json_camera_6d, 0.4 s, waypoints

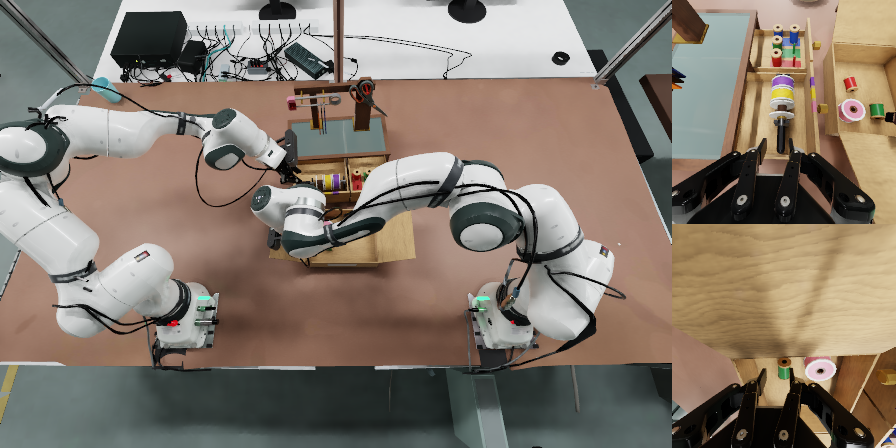R -60 73 1008, 35 38 86, 6 -92 38, 40. L -139 -175 1066, 46 29 84, 7 93 -37, 38. Camera 1027, -1 -37 -93
{"right": {"position": [-0.060, 0.073, 1.008], "rotation": [-0.935, 0.079, 0.345, 0.064, -0.921, 0.385], "gripper": 0.040}, "left": {"position": [-0.139, -0.175, 1.066], "rotation": [0.884, -0.230, -0.406, 0.073, 0.928, -0.366], "gripper": 0.038}}

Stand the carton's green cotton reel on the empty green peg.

{"right": {"position": [-0.055, 0.063, 1.009], "rotation": [-0.930, 0.049, 0.364, 0.093, -0.927, 0.364], "gripper": 0.040}, "left": {"position": [-0.139, -0.175, 1.066], "rotation": [0.884, -0.230, -0.407, 0.073, 0.928, -0.366], "gripper": 0.038}}
